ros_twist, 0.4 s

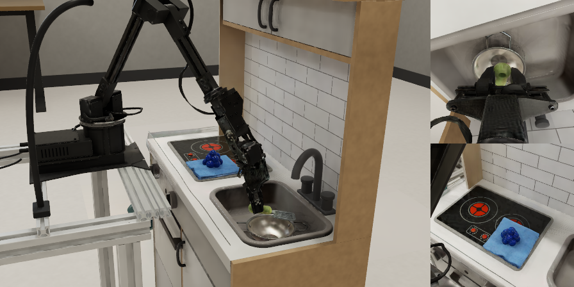R 259 -244 74, 28 -8 -96, 26 97 -1, 23. Camera -100 -1027 513, 31 89 -34, 95 -33 1

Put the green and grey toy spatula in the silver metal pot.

twist: {linear: {x: -0.001, y: -0.008, z: -0.029}, angular: {x: 0.00, y: 0.00, z: 0.00}}
gripper: {position: 0.015}
